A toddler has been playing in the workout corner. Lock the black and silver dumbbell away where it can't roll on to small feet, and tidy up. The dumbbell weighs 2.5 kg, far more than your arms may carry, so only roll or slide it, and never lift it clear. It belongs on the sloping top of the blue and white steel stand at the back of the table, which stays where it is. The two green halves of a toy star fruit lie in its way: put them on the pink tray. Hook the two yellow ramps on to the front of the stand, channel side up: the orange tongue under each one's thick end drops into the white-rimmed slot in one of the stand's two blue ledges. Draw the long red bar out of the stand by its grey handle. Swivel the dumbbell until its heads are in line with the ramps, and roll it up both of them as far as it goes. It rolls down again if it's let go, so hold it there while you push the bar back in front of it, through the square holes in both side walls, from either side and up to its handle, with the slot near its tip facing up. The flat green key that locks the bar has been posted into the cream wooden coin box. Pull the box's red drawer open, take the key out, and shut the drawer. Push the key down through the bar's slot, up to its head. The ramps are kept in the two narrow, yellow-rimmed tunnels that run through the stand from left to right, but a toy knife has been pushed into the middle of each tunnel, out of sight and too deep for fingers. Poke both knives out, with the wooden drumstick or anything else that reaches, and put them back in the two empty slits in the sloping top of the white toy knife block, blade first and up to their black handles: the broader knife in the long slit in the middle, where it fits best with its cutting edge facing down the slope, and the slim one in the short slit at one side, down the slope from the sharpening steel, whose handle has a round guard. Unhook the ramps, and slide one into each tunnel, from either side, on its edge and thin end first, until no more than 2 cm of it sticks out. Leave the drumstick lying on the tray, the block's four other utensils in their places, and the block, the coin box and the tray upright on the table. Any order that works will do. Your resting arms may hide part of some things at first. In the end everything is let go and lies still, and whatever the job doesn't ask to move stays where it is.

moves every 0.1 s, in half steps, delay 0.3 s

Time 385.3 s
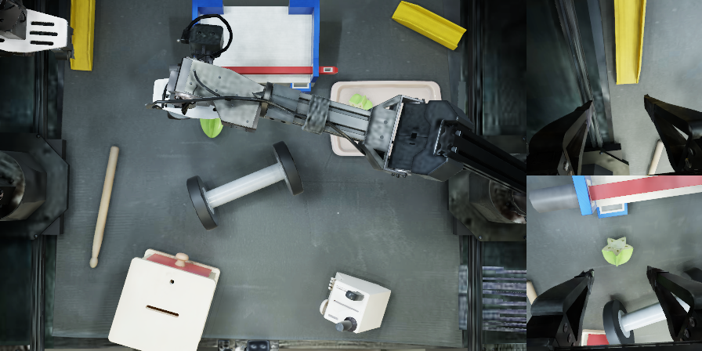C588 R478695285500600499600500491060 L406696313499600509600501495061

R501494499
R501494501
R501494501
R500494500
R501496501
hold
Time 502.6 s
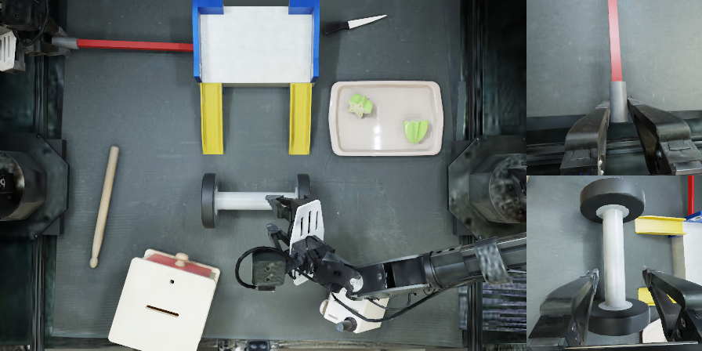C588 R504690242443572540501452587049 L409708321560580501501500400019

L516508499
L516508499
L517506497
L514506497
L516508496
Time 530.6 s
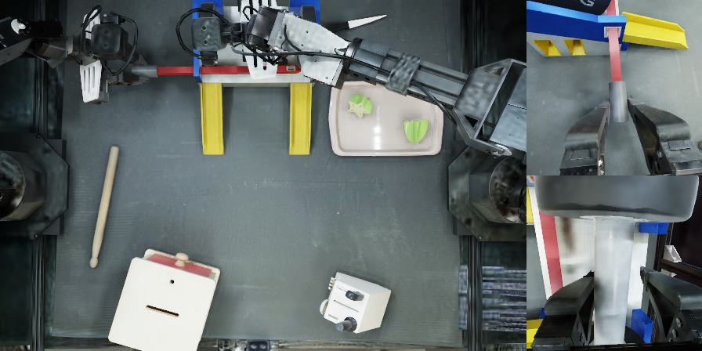C588 R496695325474590536494461592044 L449701306566575498502495400020

R528480576508510506500 L514494503
R530480578508512506500 L510494504
R528478579508512506500 L507494504
R527478578508510506500 L507494504
R528478579508512506500 L507496501
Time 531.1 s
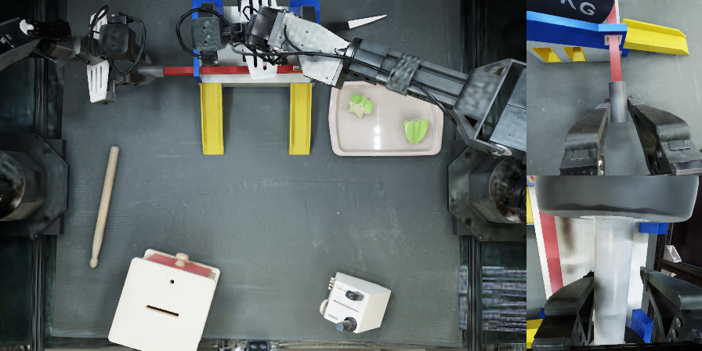C588 R496695325474590536494461592044 L451701306566575498502495400020

R528480576508512506500 L506496503
R527478578508512506500 L504496504
R528480576507510504500 L503498503
R530480578508512506500 L500498503
R528478579508512506500
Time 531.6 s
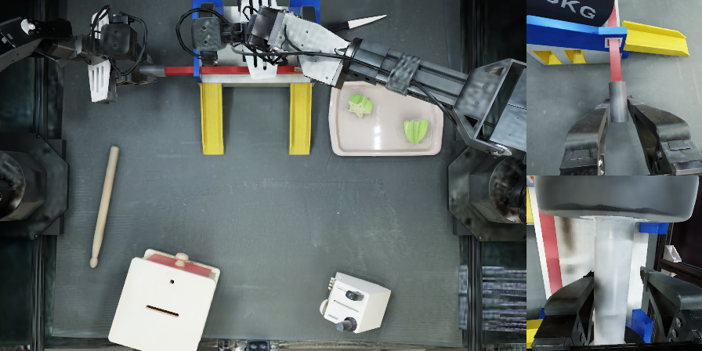C588 R496695325474590536494461592044 L452701306566575498502496400020

R527478578508510506500
R530480578508512506500
R528480576507512507500 L500500500
R528478579508512506500 L500502500503500500500
R528478576508510506500 L501504501504500501500
R528478579508512506500 L503504500
R528478579508512506500 L504504499504500501500
R528480576508510506500 L507502499506500503500
R530480578508510506500 L507502499
R527478578508512506500 L507504499506500503500
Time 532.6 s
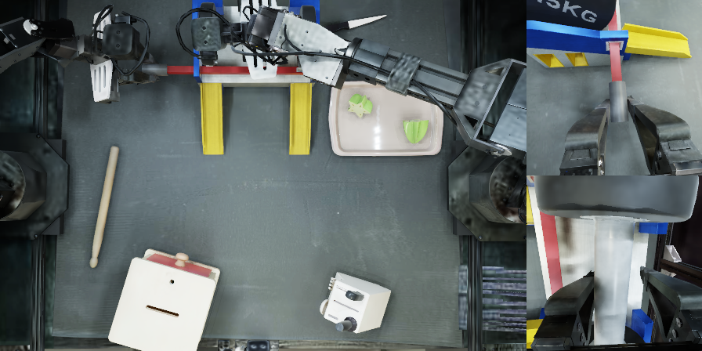C588 R496695325474590536494461592044 L453701306566575499502498400020

R528478579508512506500 L510500499501500499500
R530480578508512506500 L513500499496500496500
R528478579508512506500 L517500500493500493500
R528480576508510506500 L517500500492502492500
R528480579508512506500 L510500501494502494500
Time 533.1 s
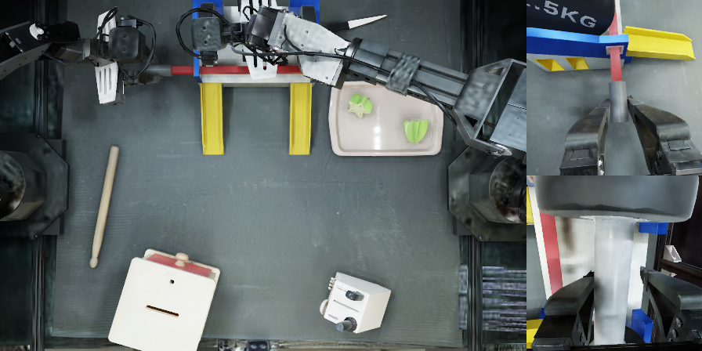C588 R496695325474590536494461592044 L455701306566575501502499400020

R527478578508512506500 L510500501
R528478579508512506500 L511502500
R530480578508512506500 L511502500
R530480578508512506500 L514500500
R527478578508510506500 L516502499
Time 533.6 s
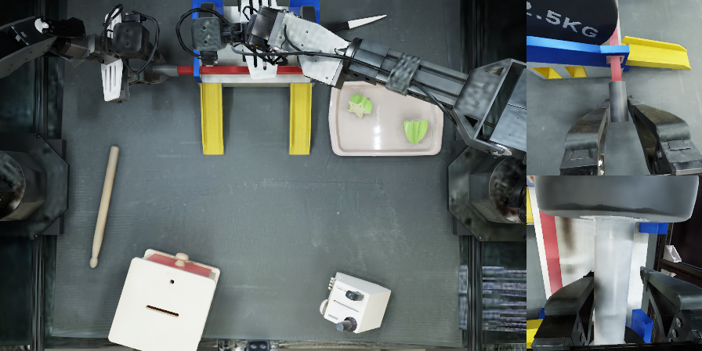C588 R496695325474590536494461592044 L458701306569572497501495400020

R530480578508510506500 L517500500
R528478579508512506500 L516500501
R528478579508512506500 L516500501
R528480576508512506500 L514500500
R527476578508512506500 L514500500
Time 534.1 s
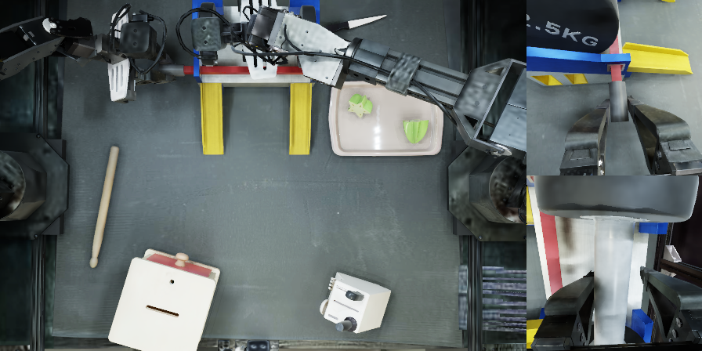C588 R496695325474590536494461592044 L461701306569572497501495400020

R530480578508512506500 L516500499
R528480576508510506500 L516500501
R528478579508512506500 L517500500
R528478579508512506500 L516500501
R530480578508512506500 L514500500
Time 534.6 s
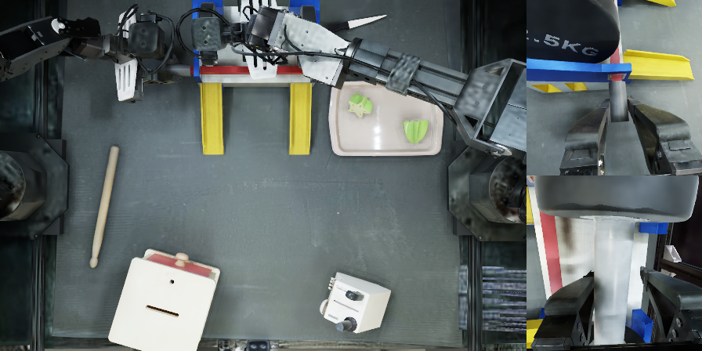C588 R496695325474590536494461592044 L464701306569572497501495400020

R528478579508512506500 L508500500
R527478578508510506500 L500500500
R530480578508512506500 L500500500
R530480578508512506500
R527478578508510506500
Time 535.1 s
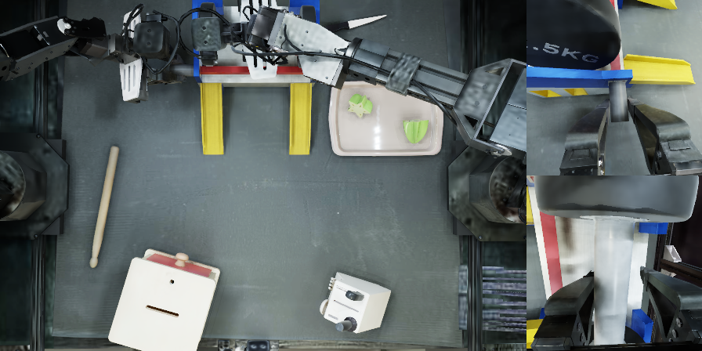C588 R496695325474590536494461592044 L466701306569572497501495400020

R528478579508510506500 L503500500500500500523
R527478578508512506500 L503500500500500500523
R530480578508512506500 L500500500500500500515
R530480578508512506500
R528478579508512506500
R528480576507510504500
R528478579508512506500
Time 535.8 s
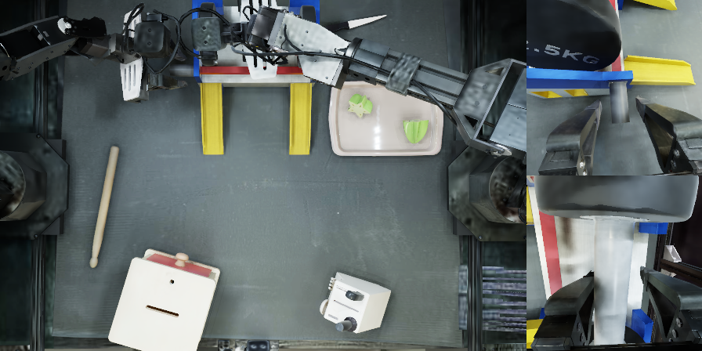C588 R496695325474590536494461592044 L466701306569572497501495400042

R528480576508512506500
R528480576508512506500
R530480578508512506500
R528478579508512506500
R528478579508512506500
R528480576508510506500
R528480576508510506500
R528478579508512506500
R527478578508512506500
R527480569508512506500 L493490501
R528480565508512506500 L483484500
R527480555508510506500 L476476501
R528482551507510504500 L473476501
R527482544507508504500 L472478500
R528480540506508503500 L475480500
R527482535506508503500 L476482501
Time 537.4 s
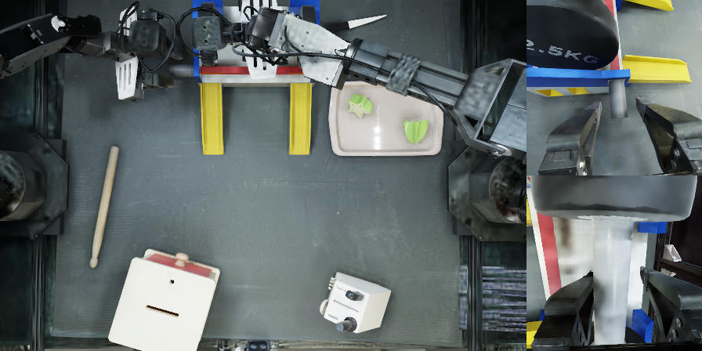C588 R496695326474589537496460592044 L464698307569572497500496400042

R525482531504508501500 L477484500
R523480528506506503500 L479486501
R523480525506506503500 L482488501
R518480518504506501500 L486494500
R514480514503506503500 L490498499
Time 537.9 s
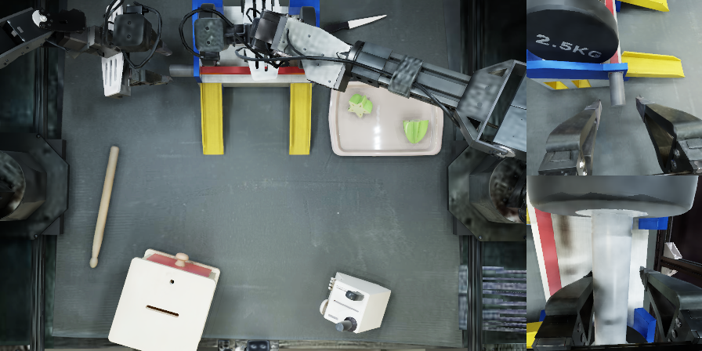C588 R497696326474589539497459591043 L460694307569572497500496400042

R514480511 L493500499
R513482507 L493500499
R508480506 L494500500
R507480504 L494500500
R503480503 L496502499
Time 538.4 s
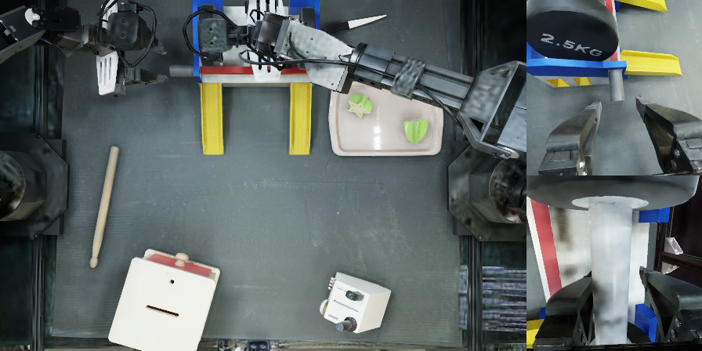C588 R498696325475589540499459591042 L459693307569572497500496400042

R503480500
R501480499
R501482496
R497482492
R496484490
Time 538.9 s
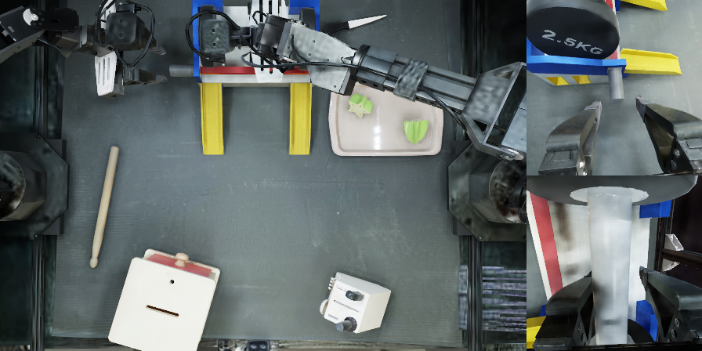C588 R500696325476588540500458591042 L458693307569572497500495400042

R496486487
R496486487
R497484489
R494482492
R496484493
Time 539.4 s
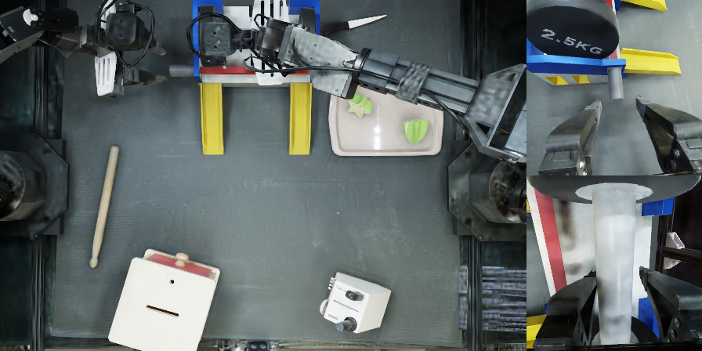C588 R500696324476588541500458591042 L458693307569572497500495400042

R496486496
R497484497
R497484497
R497484497
R497490497
R499494499
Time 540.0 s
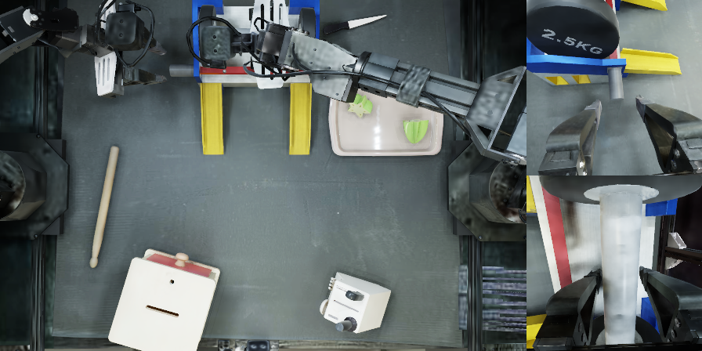C588 R500696323476588541500458591042 L458693307569572497500495400042

hold
hold
hold
hold
hold
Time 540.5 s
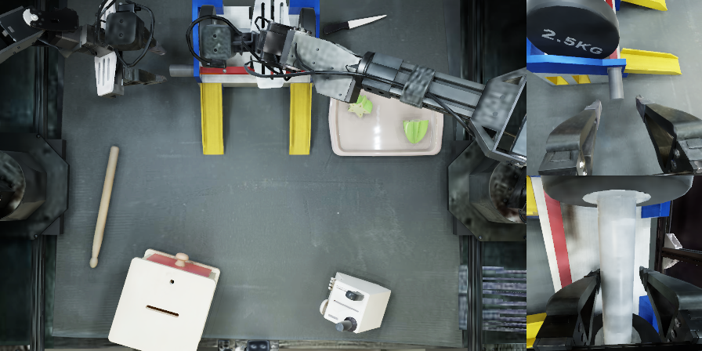C588 R499694322474587541501457591042 L458693307569572497501495400042

R508474489500500500510
R516448476500500500510
R520424469501498501506
R521416470500496503500
R520404480501494507479
R523398489501492510479
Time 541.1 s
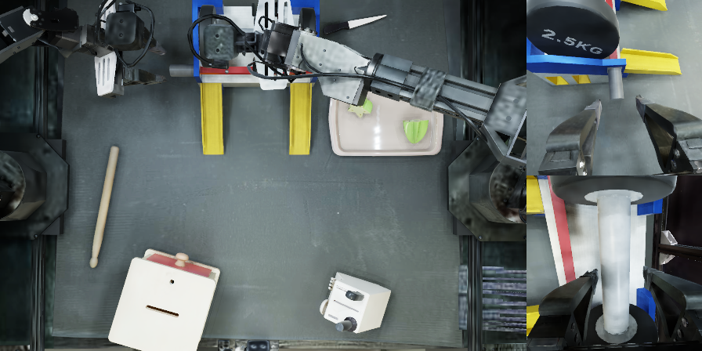C588 R501686319474587541501457590051 L458693307569572497501495400042

R530388501501488513487
R538384513501486516500
R561394533499482516500
R578406544497478511500
R568448540496484507500
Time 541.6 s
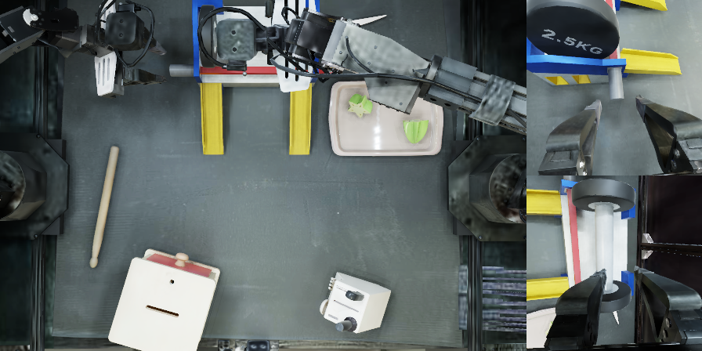C588 R506662316462584540497456590030 L458693307569572497501495400042

R549484530494492503500
R533508518494492500500
R528514514493490499500
R531512520494492500500
R533512524494494500500
